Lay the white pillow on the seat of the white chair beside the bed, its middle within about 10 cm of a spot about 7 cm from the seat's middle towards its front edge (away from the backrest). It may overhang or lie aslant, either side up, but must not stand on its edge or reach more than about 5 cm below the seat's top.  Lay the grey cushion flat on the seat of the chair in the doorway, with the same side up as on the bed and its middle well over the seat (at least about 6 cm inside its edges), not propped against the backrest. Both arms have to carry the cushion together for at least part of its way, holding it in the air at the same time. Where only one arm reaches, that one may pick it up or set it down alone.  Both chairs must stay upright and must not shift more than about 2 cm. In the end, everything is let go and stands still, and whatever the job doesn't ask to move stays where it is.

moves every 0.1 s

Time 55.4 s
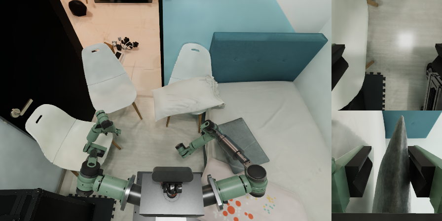C556 R595819417575504566502400503034e578759383 L392809403494599510600506497076e361785365

R484448498498492496490 L528488537524509510500e495483511
R476445498499488497490 L530486541526510511500
R469446498499485498490 L532485543527511511500
R464453499499483498490 L532485543527511512500
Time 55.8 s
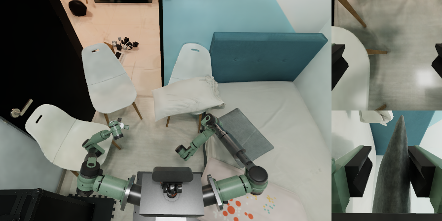C556 R584797416562503578499400504034e575744386 L405803420484586548596524488076e361780369

R462459500499481498490 L533485543527511512500
R458471502499479499490e476466495 L533484541527511511500
R456479505500479499490e475470493 L532484539527511511500e505503499
R454484505500478499490 L531485534526513512500e501506495
